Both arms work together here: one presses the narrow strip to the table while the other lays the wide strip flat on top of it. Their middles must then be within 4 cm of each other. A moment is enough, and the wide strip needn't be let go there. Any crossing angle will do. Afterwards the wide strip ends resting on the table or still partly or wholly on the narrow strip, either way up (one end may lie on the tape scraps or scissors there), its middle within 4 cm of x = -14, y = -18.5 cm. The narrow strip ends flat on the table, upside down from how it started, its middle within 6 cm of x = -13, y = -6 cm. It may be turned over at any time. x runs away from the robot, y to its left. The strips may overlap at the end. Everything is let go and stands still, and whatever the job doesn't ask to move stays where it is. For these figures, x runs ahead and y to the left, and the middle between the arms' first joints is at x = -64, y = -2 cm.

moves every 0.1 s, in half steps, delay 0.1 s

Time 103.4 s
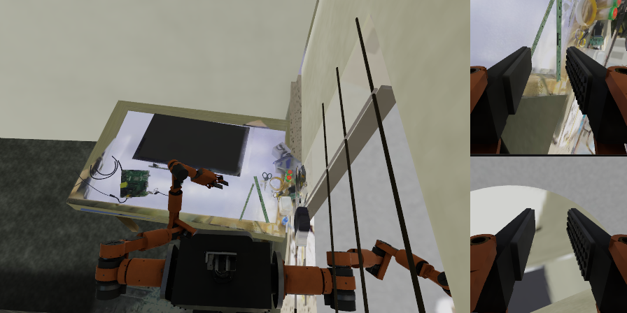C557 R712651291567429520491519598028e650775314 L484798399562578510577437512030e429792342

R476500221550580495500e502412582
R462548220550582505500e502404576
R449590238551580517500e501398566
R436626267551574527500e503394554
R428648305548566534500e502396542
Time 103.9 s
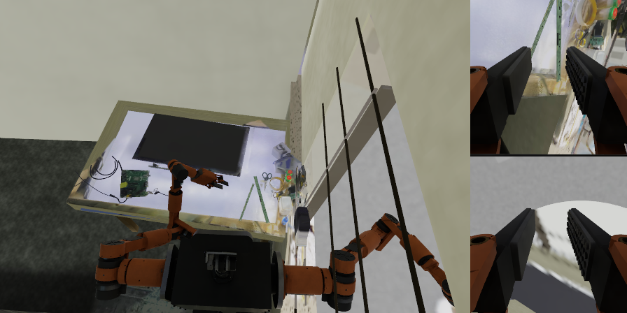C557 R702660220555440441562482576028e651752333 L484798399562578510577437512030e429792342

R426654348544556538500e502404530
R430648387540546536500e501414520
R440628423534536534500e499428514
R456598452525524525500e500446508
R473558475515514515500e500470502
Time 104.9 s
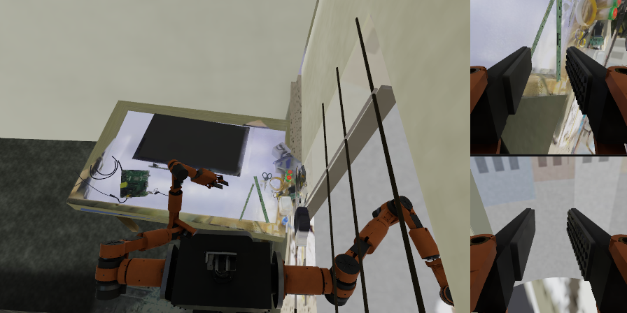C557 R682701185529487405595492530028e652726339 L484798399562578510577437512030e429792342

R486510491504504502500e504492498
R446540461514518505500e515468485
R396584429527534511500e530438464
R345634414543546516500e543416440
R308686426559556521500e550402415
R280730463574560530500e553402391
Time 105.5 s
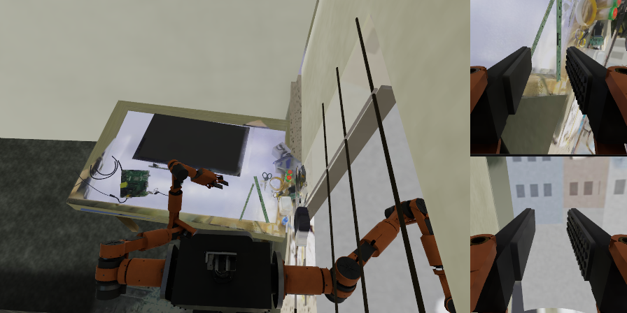C557 R658723171503513401600499503028e658713331 L484798399562578510577437512030e429792342

R267760524588558534500e549406369
R363658533555532519500e528448416
R371654573557532517500e523462409
R327708643590538530500e529460366
R383638610563526519500e519476405
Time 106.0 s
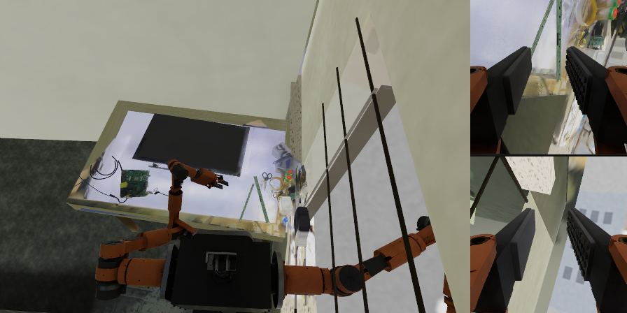C557 R611776181458564435590534475028e667696304 L484798399562578510577437512030e429792342

R405612633561524515500e513490407
R382630702587528522500e516500377
R392612734593530517500e513514367
R426566708579524512500e507524392
R456534658560518507500e504526420
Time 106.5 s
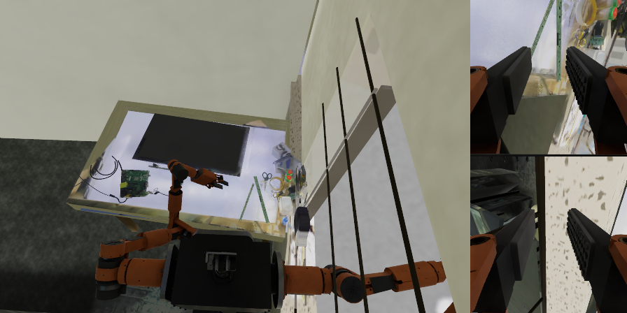C557 R582807228437577502577563491028e672695275 L484798399562578510577437512030e429792342

R477516595536512502500e502520452
R490504537512506501500e501508482
R498500506
hold
hold
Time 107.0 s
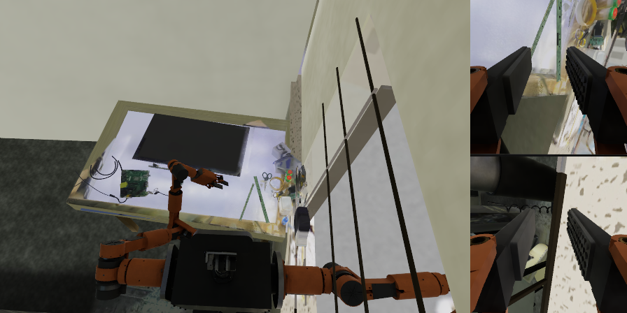C557 R576810245436573524575566500028e672698264 L484798399562578510577437512030e429792342

hold
R494502502e500502494
R482508509502504504500e501512478
R467514518506508508500e500526454
R449518527508512510500e497540432
R432524539513516513500e492556414
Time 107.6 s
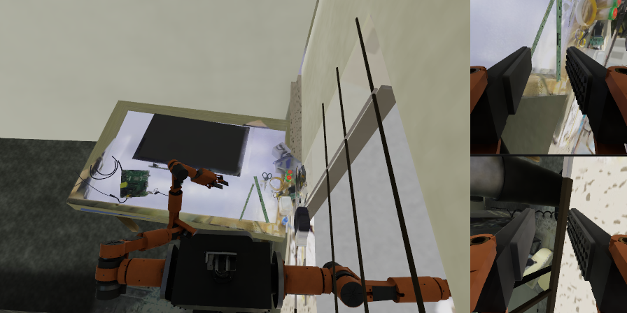C557 R572812248434570529573569500028e672703258 L484798399562578510577437512030e429792342

R419526554515518515500e485576401
R405524569517518519500e475592395
R392520584519520523500e463610394
R383514600521520525500e449630396
R378502614523520527500e433644409
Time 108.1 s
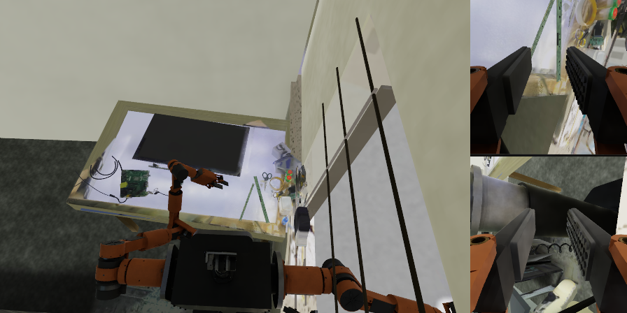C557 R547818264430552548559581499028e665726233 L484798399562578510577437512030e429792342

R374486626525518527500e420656424
R371470637525518529500e405664443
R373452643526516531500e392668463
R379434644526514531500e381662486
R385418642526512531500e374654506
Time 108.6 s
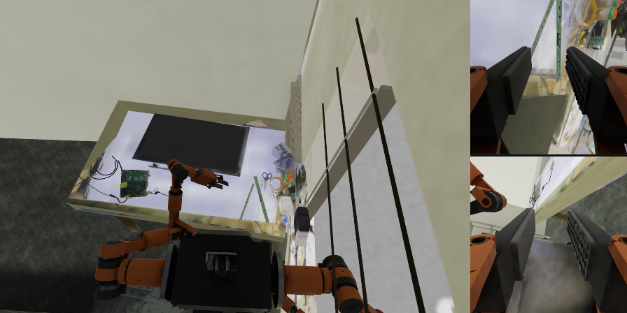C557 R515811298429521568537592511028e642766218 L484798399562578510577437512030e429792342

R393402636526510531500e369644527
R404392625525510529500e370626541
R416384612521508527500e372608550
R427384596519504525500e381588556
R440388581517504521500e393570557
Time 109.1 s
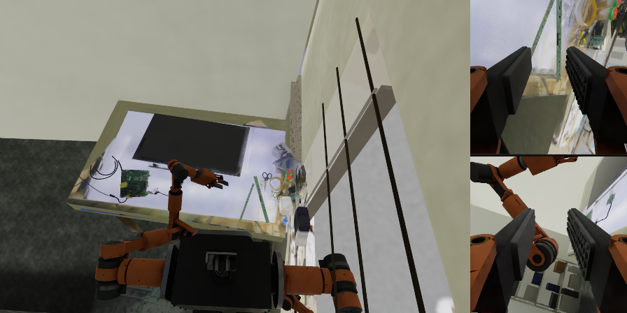C557 R489785330434488574514595528028e610799225 L484798399562578510577437512030e429792342

R451398565517504517500e407552553
R462414546511500517500e424538544
R474438531508500510500e446524533
R487464519504502506500e467512520
R494486506e488504507
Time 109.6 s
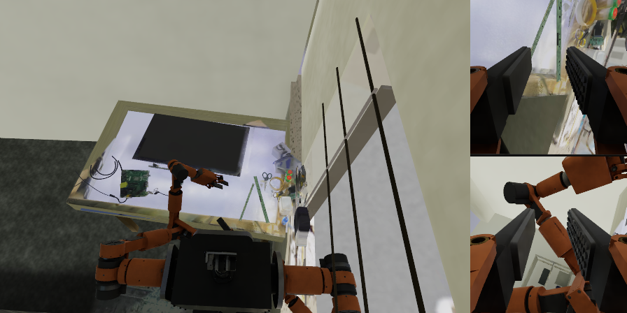C557 R479764343438471573502593538028e590810236 L484798399562578510577437512030e429792342

hold
hold
hold
hold
R496504500502498496500e502502504
R482518497503496488500e500504508
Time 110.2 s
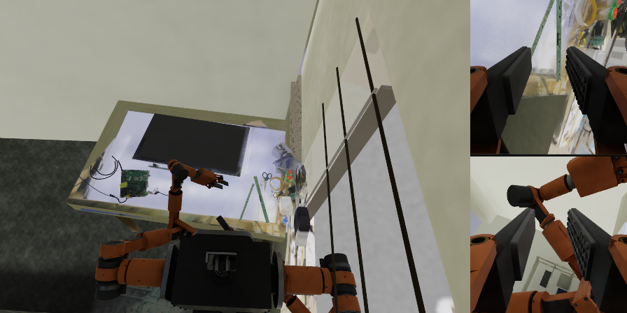C557 R478762344438471573501592538028e588811238 L484798399562578510577437512031e429792342

R464536496507496478500e493506510
R452556496506494468500e489508515
R444576499508492460500e485508519
R446598507509494449500e483510525
R457618516507496444500e483512527
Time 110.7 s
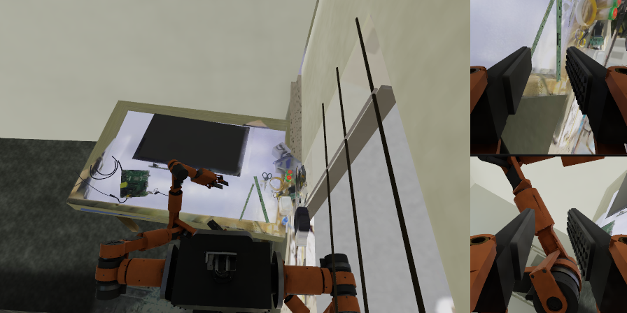C557 R467777343428486568525586545028e586812241 L484798399562578510577437512031e429792342

R475636529507500438500e481512529
R500644544505504436500e480512531
R527646557503510434500e478510533
R553640565501516434500e478510533
R580628572499520436500e478510533
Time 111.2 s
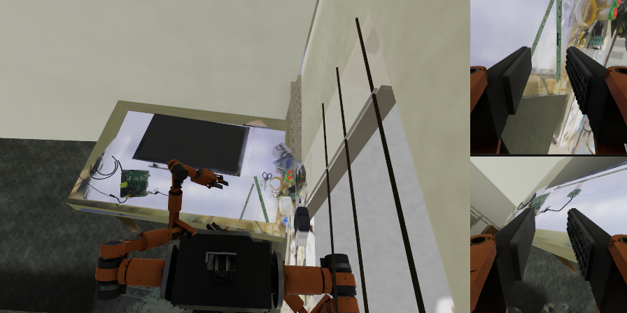C557 R467814354434525571570556545028e581815249 L484798399562578510577437512031e429792342

R600608573499522440500e480508531
R610586569499524446500e482506531
R611566560498526452500e483506527
R607546549498524460500e483504525
R592528537500522468500e489504519
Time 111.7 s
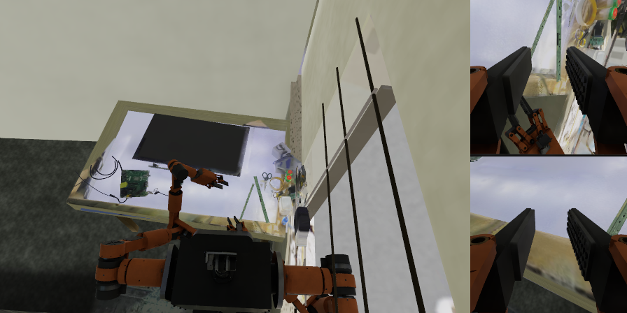C557 R494838371471552580596514526028e576817257 L484798399562578510577437512031e429792342

R569518527499516476500e491502514
R539506514499510488500e494502508
R514502503e498500502
hold
hold
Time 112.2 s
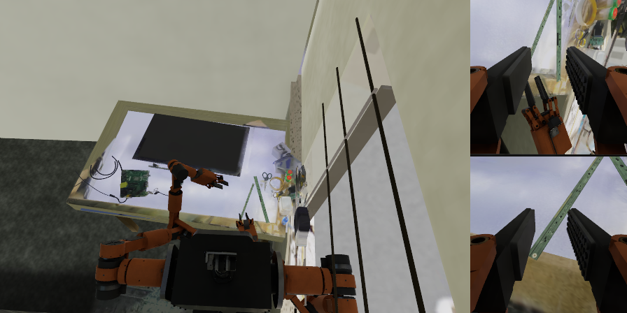C557 R508842376488555583599500515028e574818260 L484798399562578510577437512031e429792342

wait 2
R498506502498498498505
R496508502498496498505
R496508502
R498508502496498500500
R498508504
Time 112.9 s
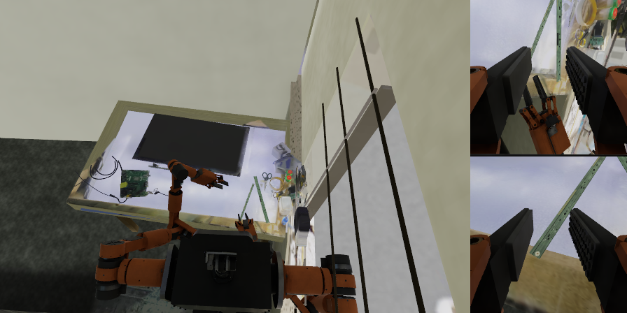C557 R506843376486556582599500517031e574818261 L484798399562578510577437512031e429792342

R496508502498498500500
R498506502
R498506502498498498500
R498506502
R498504502
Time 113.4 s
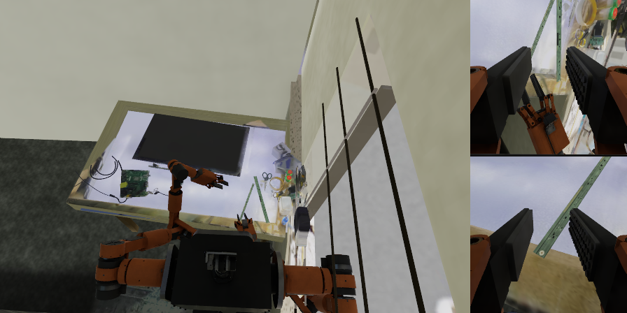C557 R505845377485558580598500518031e575818262 L484798399562578510577437512031e429792342

R498504500498498500500
R498504500
R498504502e494498492
R498504502e494498492
R498504500498498500500
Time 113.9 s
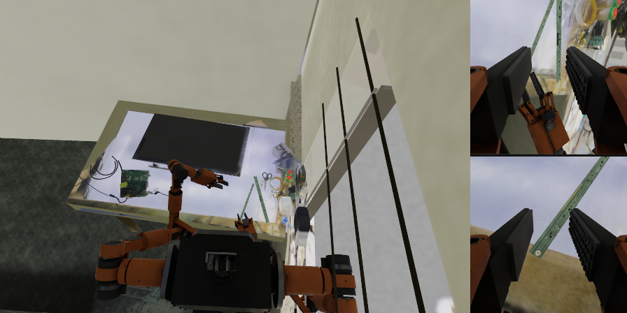C557 R506846378485559579598499519031e575818263 L484798399562578510577437512031e429792342

R498504500
R498504502
R498506502498498500500
hold
hold
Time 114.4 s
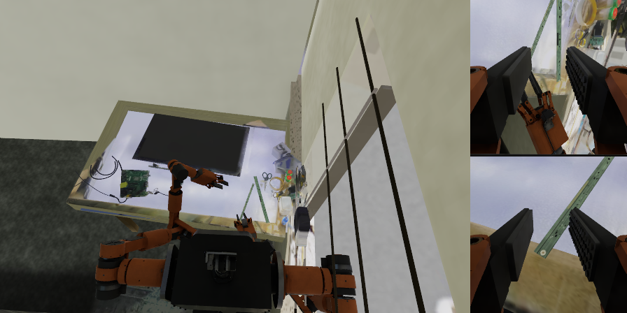C557 R504847378483560578598500521031e574818263 L484798399562578510577437512031e429792342

hold
hold
hold
R510500497500504500486
R520500497500506500486
R524502497500508500490
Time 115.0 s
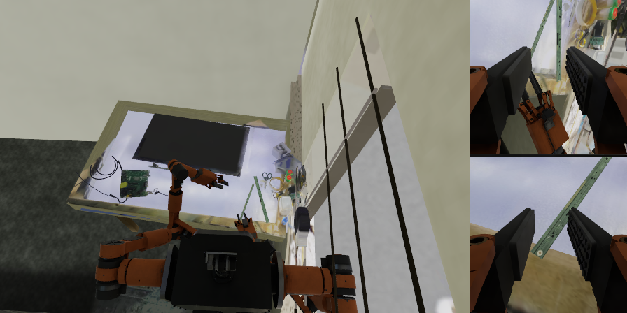C557 R506847378484560579598500519023e575818263 L484798399562578510577437512031e429792342

R522502497500508500500
R522502497500508500500
R522500497500506500500
R514500497
R512502497500504500500
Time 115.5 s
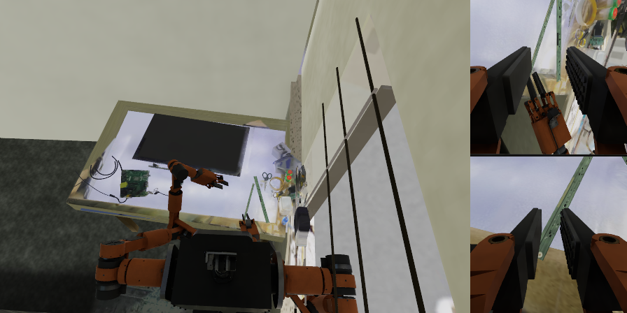C557 R511847377489560579599500514016e575818260 L484798399562578510577437512031e429792342

R516502497500506500500e489496485
R514500497500506500500
R512500497
R512500497500504500500
R512502499
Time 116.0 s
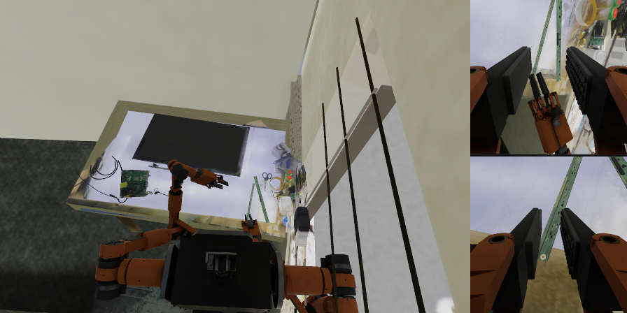C557 R515847377493560580600500509016e574817257 L484798399562578510577437512031e429792342

R510502499500504500500
R510500497
R508500498500504500500
R508500498
R508500500
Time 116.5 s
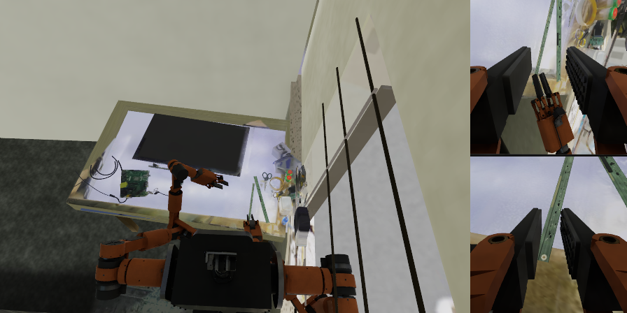C557 R517847376495559580600500506016e574817256 L484798399562578510577437512031e429792342

R506502500498502500500
R504500500e488496491
R504500498e489496489
R506502498500502500500
R506500500
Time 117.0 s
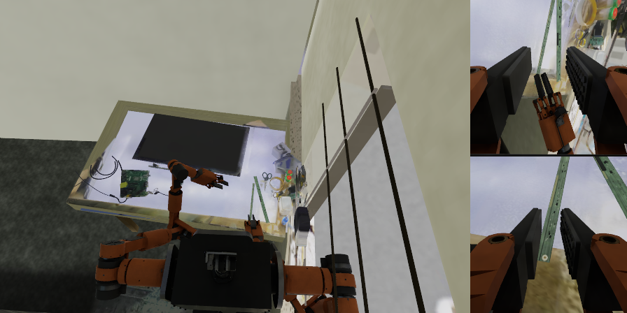C557 R519847376496560580600500505016e573816254 L484798399562578510577437512031e429792342

R504500500
R504500500500502500500
R506500498
R506500498500502500500
R506500500
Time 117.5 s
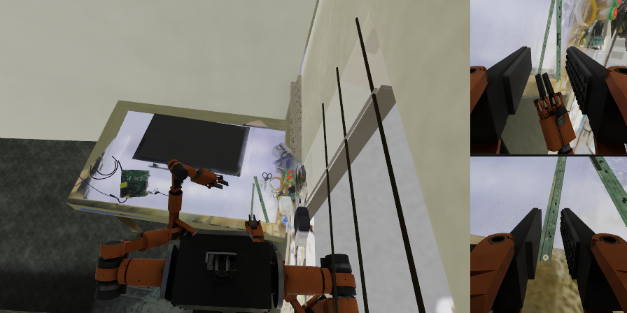C557 R520847376497560580600500504016e573816254 L484798399562578510577437512031e429792342

R504500500500502500500
R504502500e490496491
R504500500
hold
hold
